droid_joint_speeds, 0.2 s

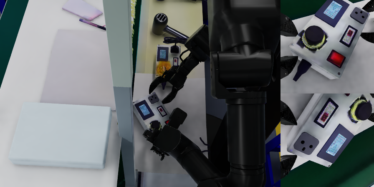R joints 31 -24 40 -113 37 37 4, 192 -62 51, 55 27 -79, 80 -46 40, 59. L joints 4 57 -57 -113 -38 15 -28, 201 139 56, 19 -42 -88, -85 37 -36, 39. Camera 212 715 1347, 4 -52 -85, -100 -7 0

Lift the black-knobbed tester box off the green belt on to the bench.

[0.03, -0.01, -0.05, 0.00, 0.00, 0.00, -0.02, 0.46, -0.02, 0.02, 0.00, 0.04, 0.00, -0.01, 0.00, 0.66]
